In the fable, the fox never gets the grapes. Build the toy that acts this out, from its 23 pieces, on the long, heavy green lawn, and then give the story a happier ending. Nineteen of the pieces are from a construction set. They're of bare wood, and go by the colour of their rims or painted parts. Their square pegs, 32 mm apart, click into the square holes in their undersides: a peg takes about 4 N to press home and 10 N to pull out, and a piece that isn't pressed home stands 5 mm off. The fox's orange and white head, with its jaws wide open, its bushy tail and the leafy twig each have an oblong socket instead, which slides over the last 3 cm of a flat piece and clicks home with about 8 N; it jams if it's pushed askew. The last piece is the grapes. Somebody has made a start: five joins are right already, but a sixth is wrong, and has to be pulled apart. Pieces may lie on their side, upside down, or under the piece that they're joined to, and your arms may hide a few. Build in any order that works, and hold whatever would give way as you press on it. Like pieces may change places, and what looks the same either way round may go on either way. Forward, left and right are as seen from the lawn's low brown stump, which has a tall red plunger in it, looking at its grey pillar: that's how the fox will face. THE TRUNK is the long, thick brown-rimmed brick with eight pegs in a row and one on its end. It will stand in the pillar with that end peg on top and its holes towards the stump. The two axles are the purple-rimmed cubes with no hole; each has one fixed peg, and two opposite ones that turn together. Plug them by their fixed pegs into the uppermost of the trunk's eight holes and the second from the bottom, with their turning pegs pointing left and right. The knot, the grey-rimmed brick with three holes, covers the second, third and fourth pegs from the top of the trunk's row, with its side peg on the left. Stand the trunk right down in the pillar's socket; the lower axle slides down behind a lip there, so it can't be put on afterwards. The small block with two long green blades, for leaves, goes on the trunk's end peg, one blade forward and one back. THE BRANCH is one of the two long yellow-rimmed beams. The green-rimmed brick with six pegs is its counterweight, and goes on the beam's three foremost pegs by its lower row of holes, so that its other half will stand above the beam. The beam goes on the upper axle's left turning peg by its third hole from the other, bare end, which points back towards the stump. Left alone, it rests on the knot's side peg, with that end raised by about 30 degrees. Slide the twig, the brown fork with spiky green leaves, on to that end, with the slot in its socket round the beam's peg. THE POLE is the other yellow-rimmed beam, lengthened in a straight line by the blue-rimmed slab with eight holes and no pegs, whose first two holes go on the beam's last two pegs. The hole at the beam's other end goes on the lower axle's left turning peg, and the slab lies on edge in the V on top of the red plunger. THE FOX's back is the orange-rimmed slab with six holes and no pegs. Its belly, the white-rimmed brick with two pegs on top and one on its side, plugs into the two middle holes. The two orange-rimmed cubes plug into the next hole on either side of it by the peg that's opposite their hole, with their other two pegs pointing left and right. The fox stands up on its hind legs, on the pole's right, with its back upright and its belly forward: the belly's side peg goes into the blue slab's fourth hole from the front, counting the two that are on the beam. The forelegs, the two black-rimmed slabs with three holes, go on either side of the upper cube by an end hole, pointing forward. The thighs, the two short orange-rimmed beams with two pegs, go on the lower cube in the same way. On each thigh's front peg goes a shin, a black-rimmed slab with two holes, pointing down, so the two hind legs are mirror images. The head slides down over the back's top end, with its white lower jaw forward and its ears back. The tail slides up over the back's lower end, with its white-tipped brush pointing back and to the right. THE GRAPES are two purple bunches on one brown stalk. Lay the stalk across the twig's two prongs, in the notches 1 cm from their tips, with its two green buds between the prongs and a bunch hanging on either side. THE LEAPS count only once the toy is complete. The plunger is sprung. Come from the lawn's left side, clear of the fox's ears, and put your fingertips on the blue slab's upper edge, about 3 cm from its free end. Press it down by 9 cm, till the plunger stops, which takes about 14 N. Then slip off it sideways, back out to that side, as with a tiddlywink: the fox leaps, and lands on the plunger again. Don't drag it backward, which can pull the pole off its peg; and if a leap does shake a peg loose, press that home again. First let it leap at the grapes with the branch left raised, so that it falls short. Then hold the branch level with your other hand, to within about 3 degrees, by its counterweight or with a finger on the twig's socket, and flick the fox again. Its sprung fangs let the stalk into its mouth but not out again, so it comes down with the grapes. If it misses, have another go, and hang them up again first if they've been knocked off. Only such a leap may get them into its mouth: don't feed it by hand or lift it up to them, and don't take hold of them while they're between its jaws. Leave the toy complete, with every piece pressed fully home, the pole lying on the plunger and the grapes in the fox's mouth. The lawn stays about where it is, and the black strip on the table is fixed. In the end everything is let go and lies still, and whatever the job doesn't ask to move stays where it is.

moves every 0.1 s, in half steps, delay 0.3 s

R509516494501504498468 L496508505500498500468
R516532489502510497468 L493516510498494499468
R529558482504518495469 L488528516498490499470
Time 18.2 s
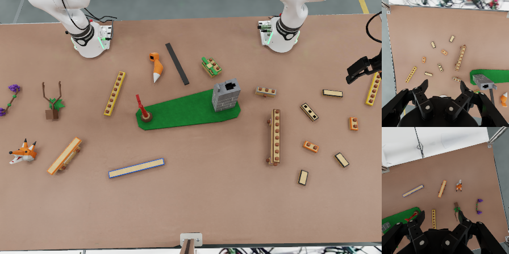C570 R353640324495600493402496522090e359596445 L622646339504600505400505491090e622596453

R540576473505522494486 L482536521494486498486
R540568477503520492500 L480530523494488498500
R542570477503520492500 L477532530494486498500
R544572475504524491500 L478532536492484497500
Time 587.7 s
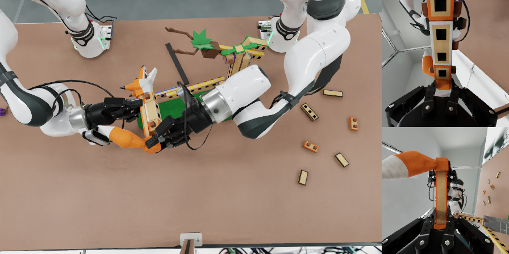C570 R465656325596474507526596495031e343618410 L471653292416524451531595493041e610649395

R501498496 L485500526495512504490
R500498490502502501490 L484502531489510502490
R500498490 L487502530490502500490
R500498490 L489502532491494498490
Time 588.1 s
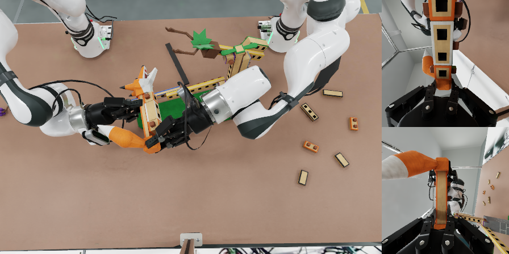C570 R465656325596474507526596494031e343618410 L471653292415522452529596493041e610650394

R502498491 L490506530501492496490
R503496492 L492506531509494492490
R505492494 L489504532514504488490
R506494492 L488506529515510486490
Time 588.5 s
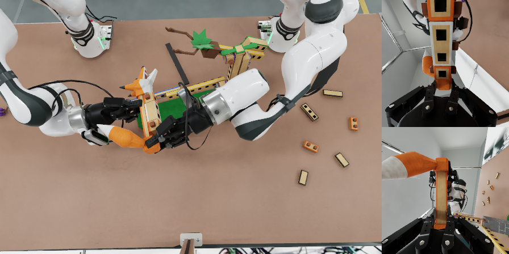C570 R465656325596474507526596493031e343618410 L470652292415518451525596491041e609651394

R506500492 L487510528511516486490
R507504490 L487512528502520487490
R507506490 L488514526498514493490
R507508490501502506490 L489514524494506501490
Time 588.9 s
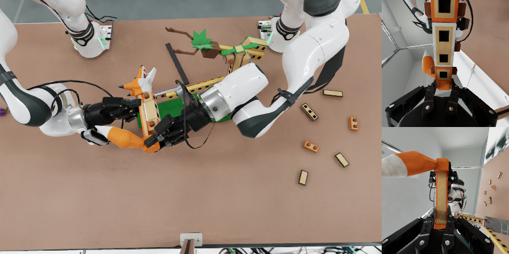C570 R464655325596472507528596494031e343618410 L470652293417523449529596496041e608647396

R508508496 L494512518494500501490
R509508504501498506490 L503508510
R511506508 L505506506
R510504510 L505504506498500493490
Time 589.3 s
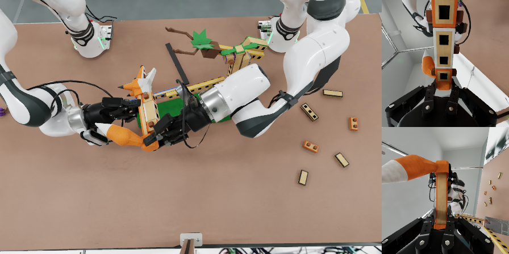C570 R464655325596472507528596494032e343618410 L469652294415524453529595495041e610650394

R510504510 L505504506498500493490
R510504510 L505504506498500493490
R510504510 L505504506498500493490
R510504510 L505504506498500493490
R510504510 L505504506498500493490
R510504510 L505506506
R509504512 L508504503
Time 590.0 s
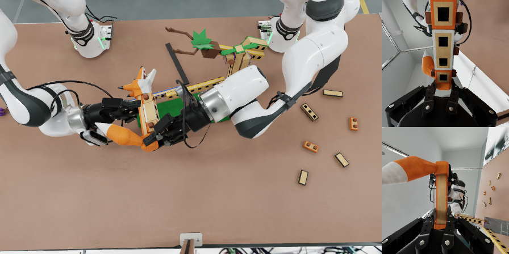C570 R464655324596473506527596494032e343618410 L469652294415521452528596494041e609650394

R508504509 L506504502
R507506510 L506506502
R506506509 L504506501
R506506509 L504506501
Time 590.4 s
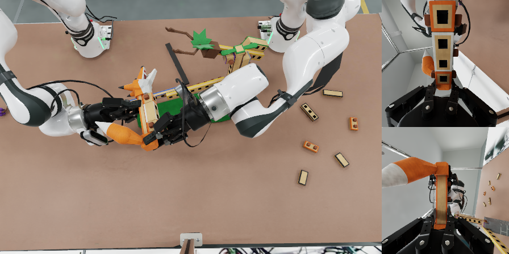C570 R464655324596473506527596494032e343617410 L469652294415522452529595493041e610649395

R506506509 L504506501
R506506509 L504506501
R506506509 L504506501
R504506508 L504506501
R502504507 L503504500
R501504506
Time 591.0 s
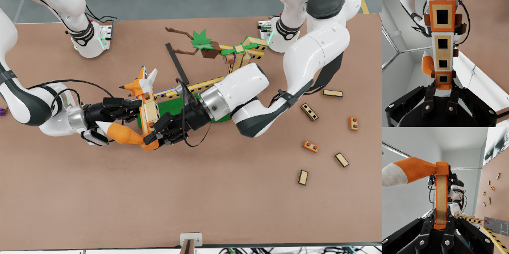C570 R465655325596474506527596494031e343617410 L469652294415522452529595493041e610649395

R499502504
R499502504
R499502504
R499502504
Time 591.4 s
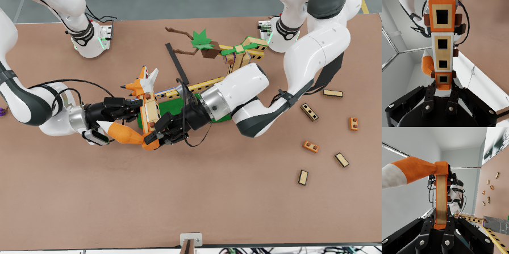C570 R465655325597475507526596495031e343617410 L469653295415523452530595493041e610648395

R499502504
R499502504
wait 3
L502498497
R500500497 L500500503504500501490
R500498493 L498502509509500502490
R500498490498502499490 L493502512505506504490
R499496484 L490500517501512506490
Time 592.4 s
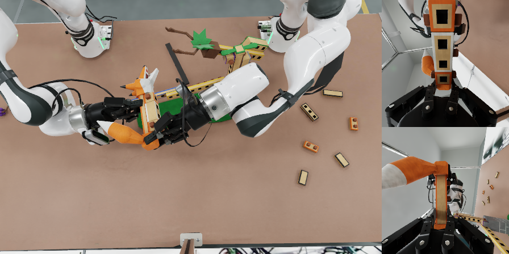C570 R465656325597475507525597495031e343617410 L469653295416524452531595493041e610648395

R498496479500506497490 L487500520495510506490
R496496472500506497490 L483500522490508507490
R494496468500508497490 L481504526491502508490
R493494462500510497490 L478502529492496507490
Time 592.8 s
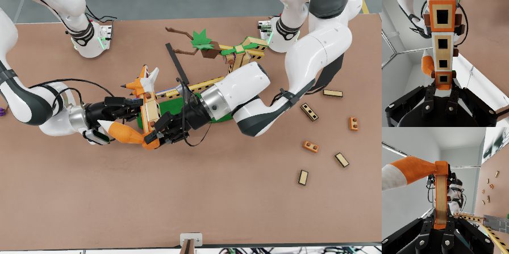C570 R466656326597475508525597495031e343617410 L470653295415525453532595494041e611648395

R493494462500510497490 L478504529501494506490
R493490462501510496490 L478502529506494502490
R493486462499508494490 L478498529511502498490
R493486462499508494490 L476498529514510498490
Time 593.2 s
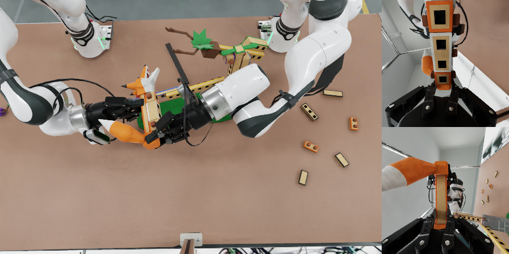C570 R466656326597476508524597495031e343617410 L470654296415522452530595492041e611649395

R493488462499510494490 L474498528508516499490
R493488462501510496490 L472496527503520500490
R491490461501510496490 L471496526495516504490
R488492459501510496490 L472498524490510507490
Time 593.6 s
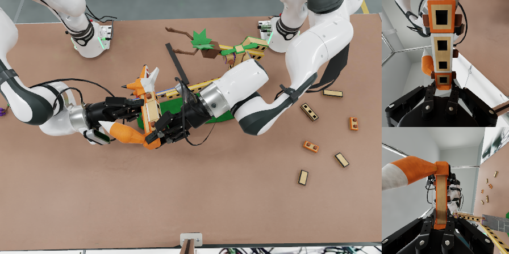C570 R466656326597476508524597495031e343617410 L470654296417528451534594495041e611645396

R487494458501510496490 L473502522493502510490
R487492458501510496490 L476500522492496511490
R487492458501510496490 L475500524497498510490
R488488459502510494490 L475498524501504508490
